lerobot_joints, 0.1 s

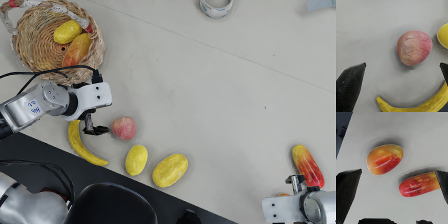R joints -83 -107 87 1 9 -30 66, 215 -302 101, 6 5 -100, 88 48 7, 81. L joints -72 99 -62 -25 -72 43 -33, 248 155 97, 25 -49 -84, -85 -53 5, 81. Camera 113 -51 921, 22 9 -97, 37 -93 0
{"right_j1.pos": -82.5, "right_j2.pos": -107.2, "right_j3.pos": 86.6, "right_j4.pos": 1.3, "right_j5.pos": 9.4, "right_j6.pos": -30.3, "right_j7.pos": 66.4, "right_grip.pos": 99, "left_j1.pos": -71.7, "left_j2.pos": 98.8, "left_j3.pos": -61.8, "left_j4.pos": -24.8, "left_j5.pos": -72.2, "left_j6.pos": 43.2, "left_j7.pos": -33.0, "left_grip.pos": 99}

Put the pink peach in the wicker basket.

{"right_j1.pos": -82.5, "right_j2.pos": -107.2, "right_j3.pos": 86.6, "right_j4.pos": 1.3, "right_j5.pos": 9.4, "right_j6.pos": -30.3, "right_j7.pos": 66.4, "right_grip.pos": 100, "left_j1.pos": -71.0, "left_j2.pos": 94.9, "left_j3.pos": -63.1, "left_j4.pos": -27.2, "left_j5.pos": -69.6, "left_j6.pos": 45.1, "left_j7.pos": -30.0, "left_grip.pos": 100}
